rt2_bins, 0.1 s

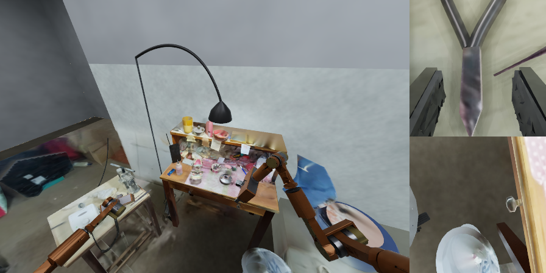R 503 -187 252, 17 30 -94, 87 -49 0, 83. L 579 534 42, 48 25 -84, 46 -89 0, 26. Base. Camera 68 -2 875, 85 0 -52, 0 -100 0

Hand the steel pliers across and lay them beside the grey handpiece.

0 128 128 128 128 128 128 3 126 127 138 128 128 128 176 128 128 128
